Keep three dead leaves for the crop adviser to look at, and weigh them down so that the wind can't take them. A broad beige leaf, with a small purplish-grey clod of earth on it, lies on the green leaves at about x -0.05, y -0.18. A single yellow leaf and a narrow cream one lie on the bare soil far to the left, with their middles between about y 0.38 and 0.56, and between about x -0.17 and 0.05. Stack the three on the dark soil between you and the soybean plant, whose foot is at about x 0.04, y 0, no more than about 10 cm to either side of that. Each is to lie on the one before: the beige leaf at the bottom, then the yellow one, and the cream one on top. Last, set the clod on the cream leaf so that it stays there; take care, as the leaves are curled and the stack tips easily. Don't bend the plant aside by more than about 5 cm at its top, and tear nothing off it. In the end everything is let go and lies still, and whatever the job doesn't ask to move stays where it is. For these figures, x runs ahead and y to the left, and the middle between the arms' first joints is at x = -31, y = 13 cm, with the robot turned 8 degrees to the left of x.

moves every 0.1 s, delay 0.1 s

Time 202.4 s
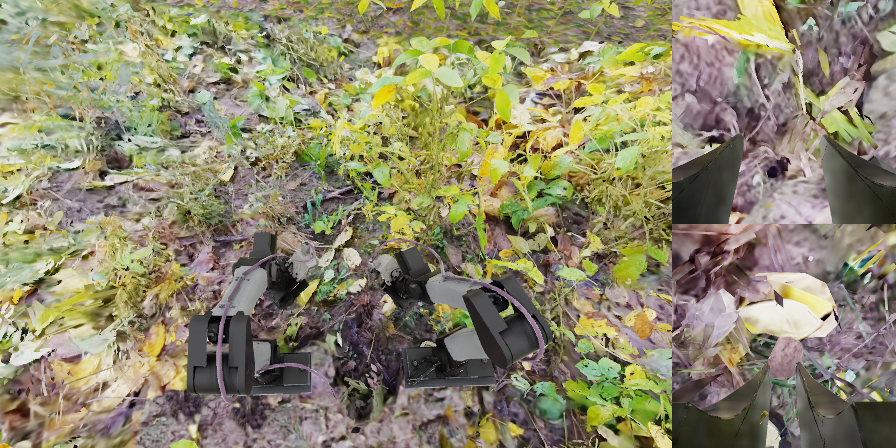C558 R535762342467591524566504575016 L458746343532592521559498419053

R490499509502506498500 L506488507504502496500
R489499509502505498500 L506488507504502496500
R492499509503504499500 L505490507504501497500
R494498509503503500500 L503493504502501498500
R496497508503502500500 L501497501
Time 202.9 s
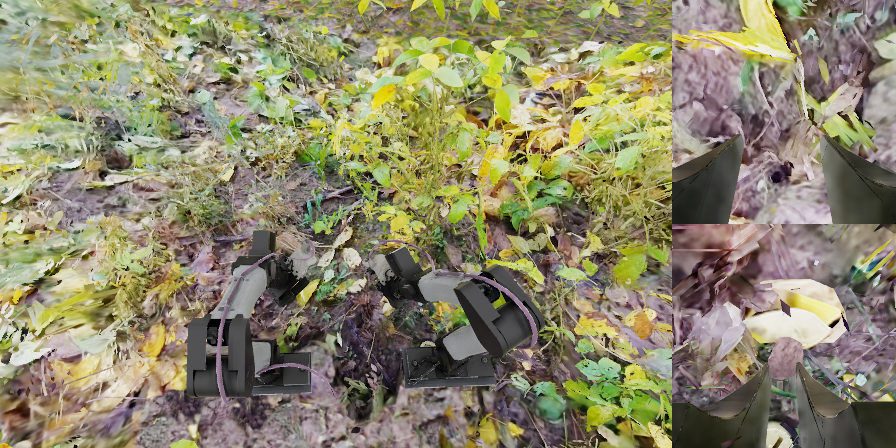C558 R533763343470592524569504572016 L459744345535591523558499418053

R496497507503502500500
R496497508503501500500
R496497507503501500500
R497497506
R498498504
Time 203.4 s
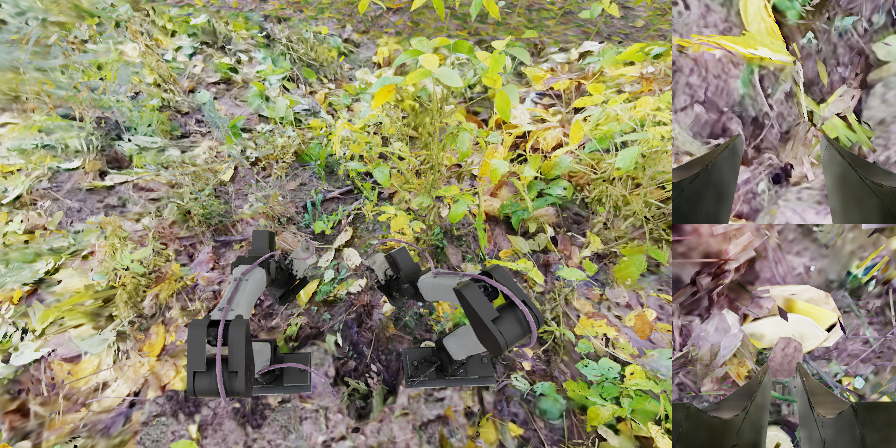C558 R532763344470592525570503571016 L459743345536590524557498418053

R499499503
hold
hold
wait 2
R501503499501501497500
R502505499502501494500
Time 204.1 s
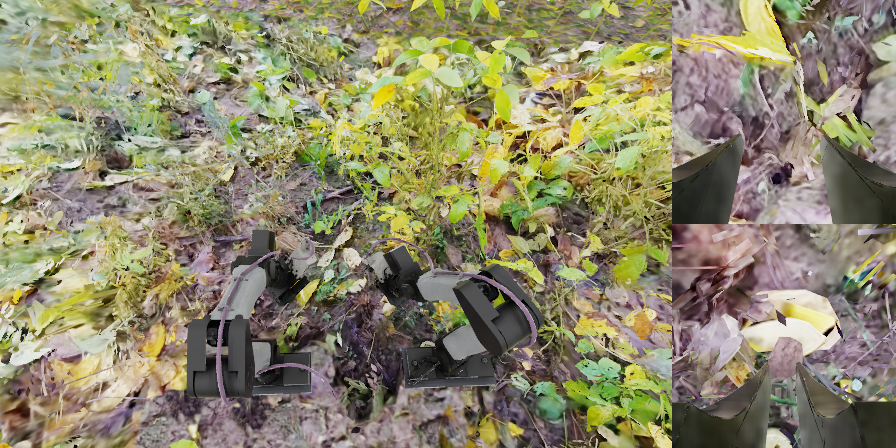C558 R532762344471592526570502571016 L459743345536590524557498418053

R504510498503503488500
R507513498504505485507
R508513500504506486500
R509510502505506488500
R508508504504505492500
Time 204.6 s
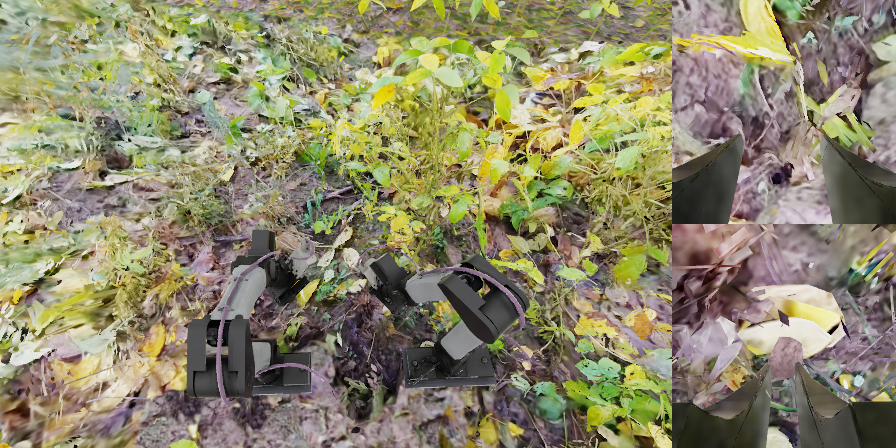C558 R531766343482594528570492571016 L459743345536590524557498418053

R506508503503504495500
R505507502502503497500
R505508500
R505509498
R506510496
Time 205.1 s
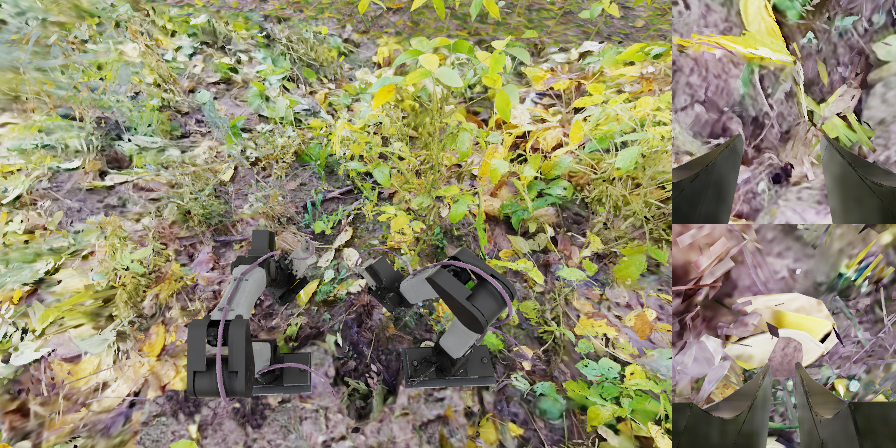C558 R532770345489594533572485568016 L459743345536590524558498418053

R507508494498501498500
R508506493498501498500
R508504494
R508504494
R508504494
R508504493
R508504493
R507504494
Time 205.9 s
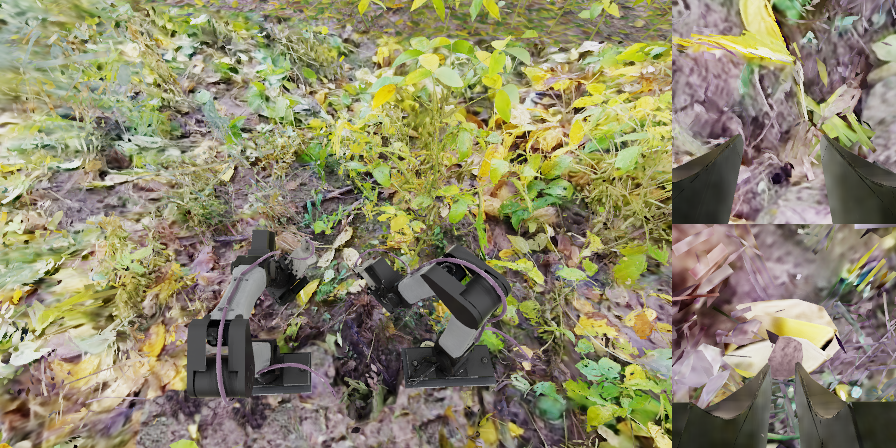C558 R532771345489594533572485567016 L459743345536590523558498418053

R505503496
R503501498
R502501498
hold
hold
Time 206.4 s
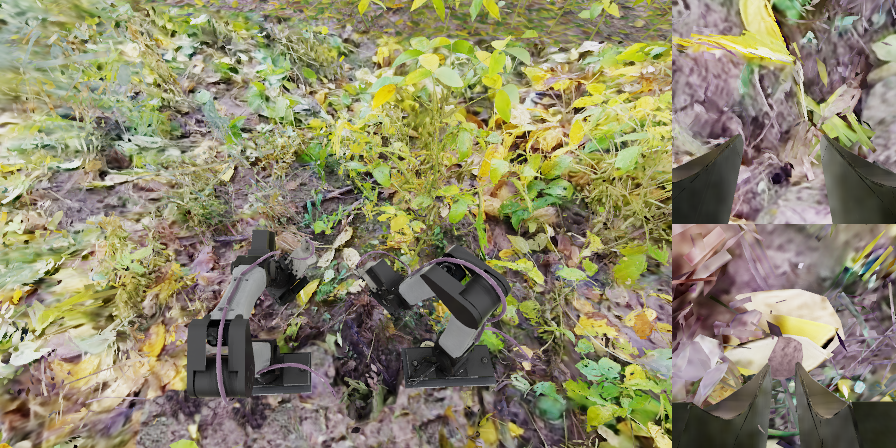C558 R533772343490594532572485568015 L459743345536590523557498418053

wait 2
R499498502
R498497503501499501500
R497495504
R496494505502499502500
R496494505502499502500
R496494504502499502500
R496494504502499502500
R496494504
R497495503
R498497502
R499499501
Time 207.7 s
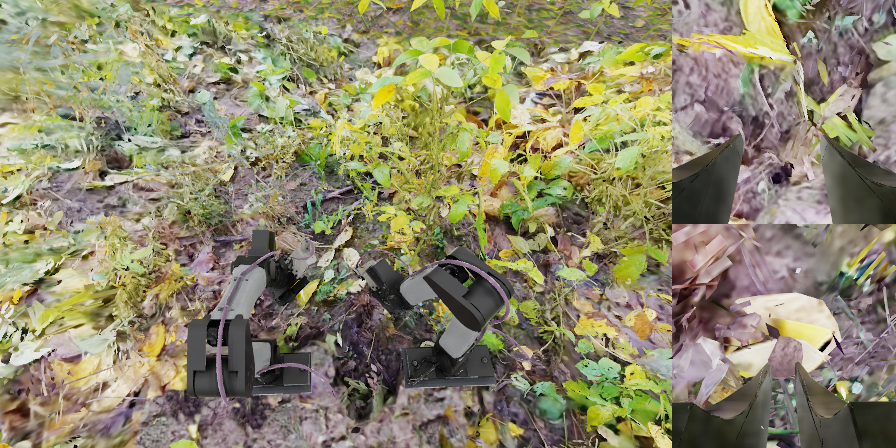C558 R532771344489594534572485567015 L459743345536590523558498418053

hold
hold
hold
hold
hold
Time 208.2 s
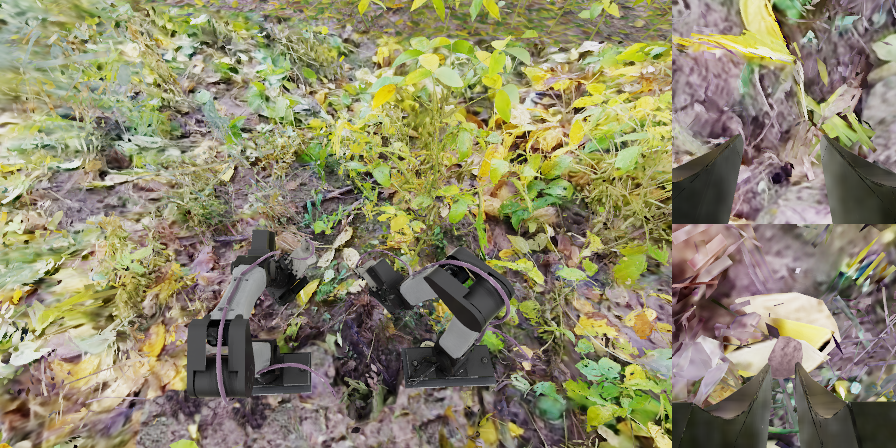C558 R533770344489594534572484568015 L459743345536590523558498418053

hold
R500500500
R501500499500501500507
R503501498
R504502496
R505502495
R506503494
R504503495
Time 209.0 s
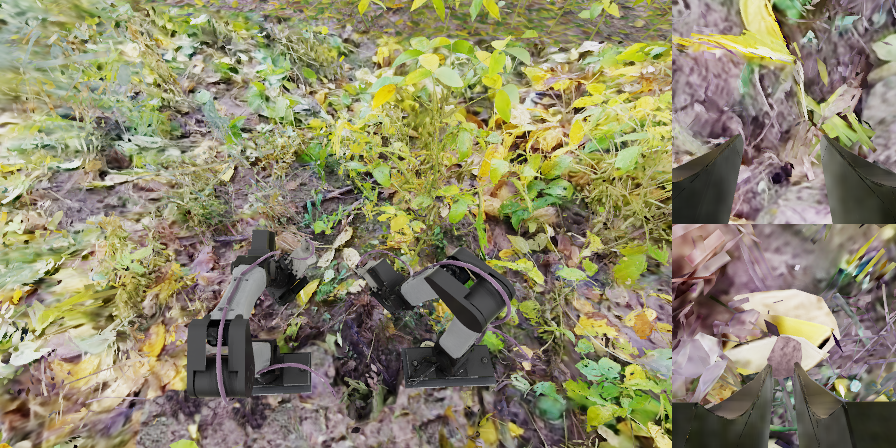C558 R533770344489594533572484568014 L459743345536590523558498418053

R503502496
R502502497
R502502497
R502502497
R502502497
R502501498
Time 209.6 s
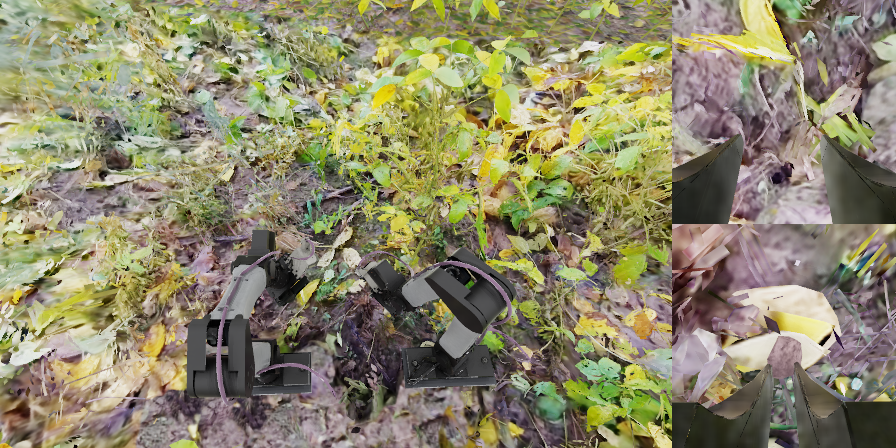C558 R534771343489594533572484568014 L459743345536590523558498418053

hold
hold
hold
R500500500500500500526
R500500500500500500526
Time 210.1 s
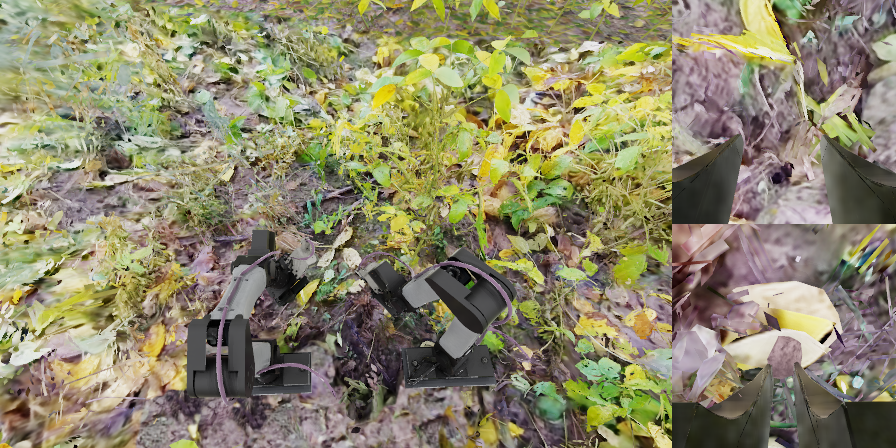C558 R534771343489594533572484568019 L459743345536590523558498418053

R500500500500500500516
hold
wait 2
R500494500
R500488500
R499481499
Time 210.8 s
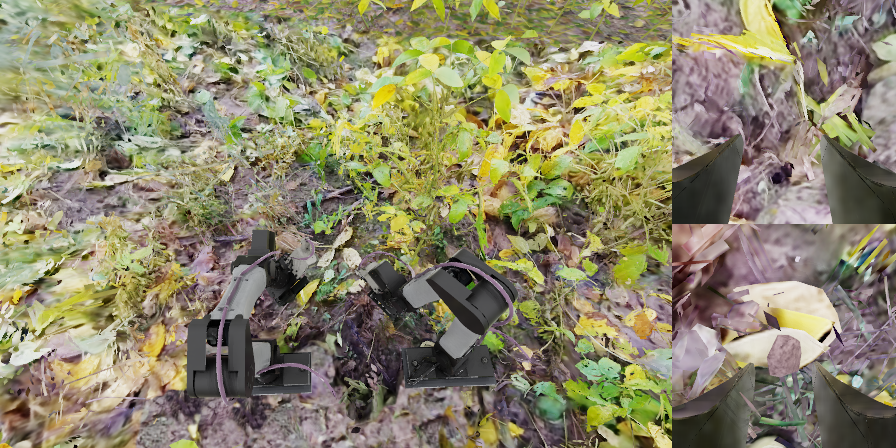C558 R534770343489594533572484568039 L459743345536590523558498418053

R496478500
R492467501501498504507
R489457503501497508507
R487455506501493514520
R488459508499490519517
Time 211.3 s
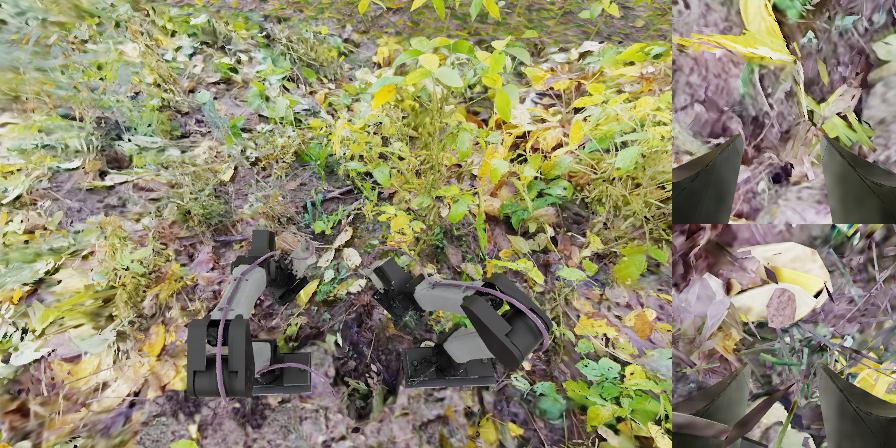C558 R537759339488594531572487568049 L459743345536590523558498418053

R491469506498488517517
R490475503498487514508
R488482503499488509500
R489487504500491506500
R491490505500494504500
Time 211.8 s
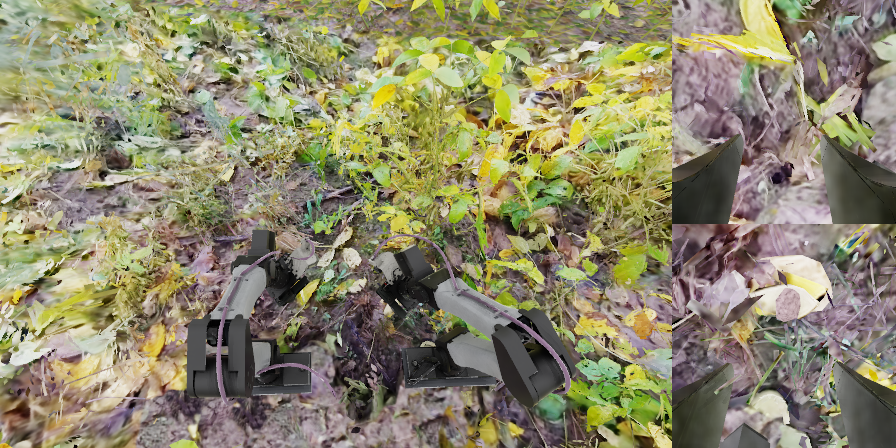C558 R536751340470591528568500573069 L459743345536590523558498418053

R493491505501496502500
R493492506501497502500
R494492506
R495494505
R498497502
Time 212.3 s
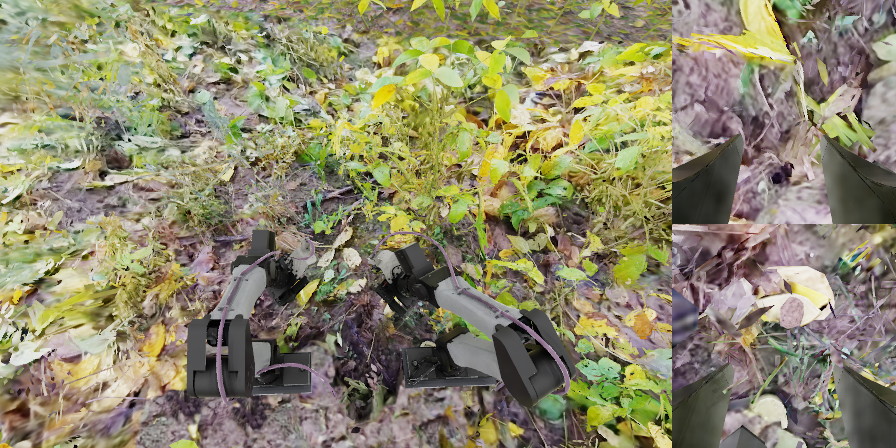C558 R534749341466590527565501576069 L459743345536590523558498418053

hold
hold
hold
hold
hold
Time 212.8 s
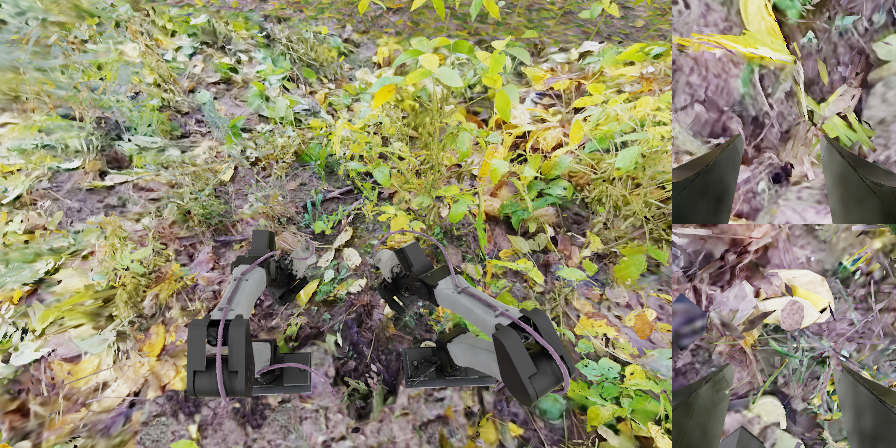C558 R534749341466590527564502577069 L459743345536590523558498418053

hold
hold
hold
hold
hold
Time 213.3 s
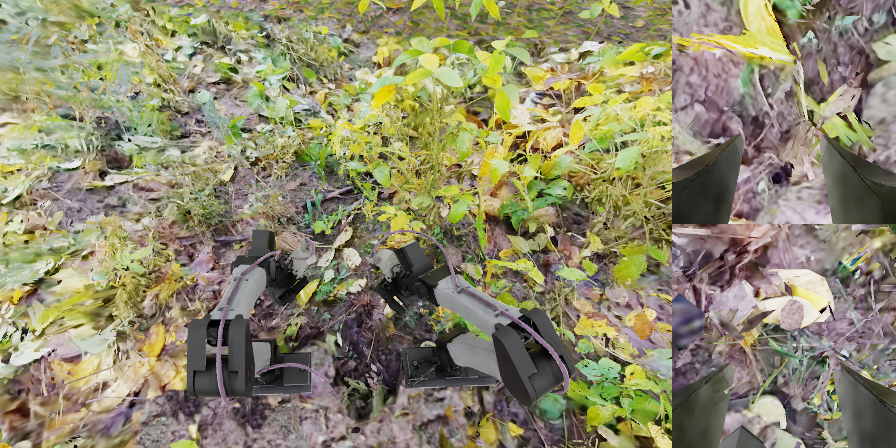C558 R534749341466590527565502576069 L459743345536590523558498418053

hold
hold
hold
hold
hold
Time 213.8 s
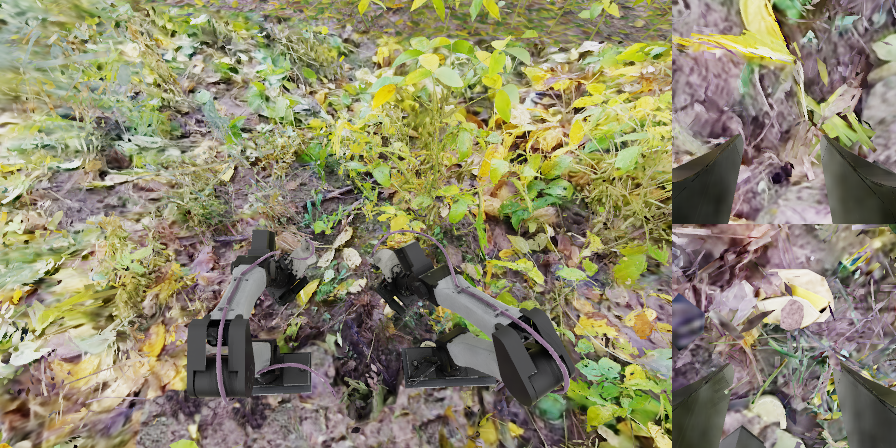C558 R534749341466590527565502576069 L459743345536590523558498418053

hold
hold
hold
hold
hold
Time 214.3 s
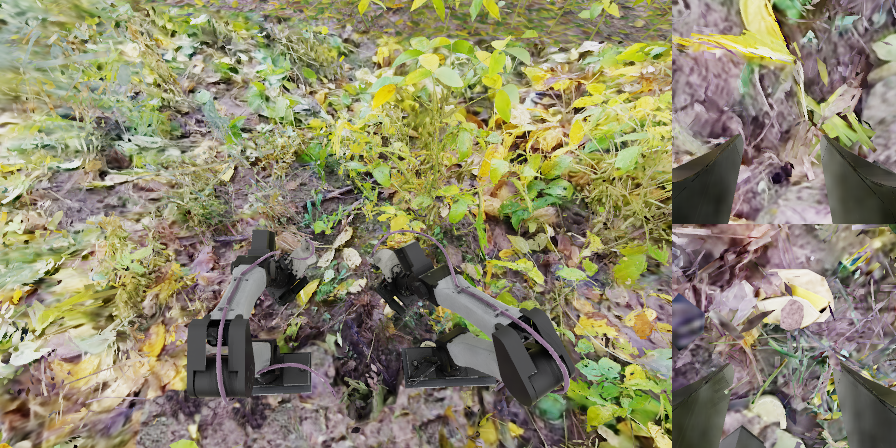C558 R534749341466590527565502576069 L459743345536590523558498418053

done
